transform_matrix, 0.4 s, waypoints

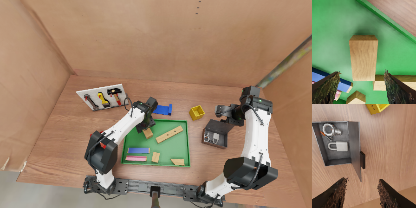R 374 -373 214, 19 -11 -98, 96 -19 21, 42. L 323 87 96, -1 -1 -100, 52 -85 0, 65. Camera 62 10 881, 48 3 -87, 8 -100 1
right matrix: 0.205 0.960 0.189 0.374 0.976 -0.187 -0.106 -0.373 -0.067 0.206 -0.976 0.214; gripper: 0.042
left matrix: 0.853 0.522 -0.006 0.323 0.522 -0.853 -0.009 0.087 -0.010 0.004 -1.000 0.096; gripper: 0.065

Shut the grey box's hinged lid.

right matrix: 0.190 0.970 0.153 0.377 0.982 -0.187 -0.033 -0.372 -0.003 0.156 -0.988 0.187; gripper: 0.043
left matrix: 0.853 0.521 0.020 0.327 0.522 -0.853 -0.011 0.087 0.011 0.020 -1.000 0.108
